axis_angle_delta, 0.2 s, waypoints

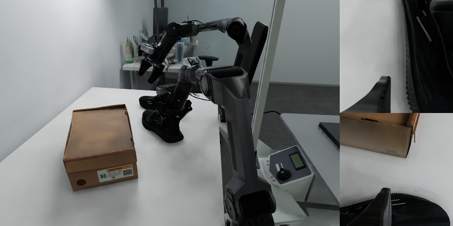R 375 -232 225, 49 39 -78, 62 -78 0, 99. L 246 -115 93, 32 -18 -93, -70 -71 -10, 99. Camera 121 661 552, 14 -86 -48, -99 -16 0

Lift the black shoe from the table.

right position: 0.1 0.1 -0.1; rotation: 0.37 0.57 0.74 1.1; gripper: 10.0
left position: 0.7 -0.7 -2.1; rotation: -0.73 0.68 0.01 1.1; gripper: 9.9
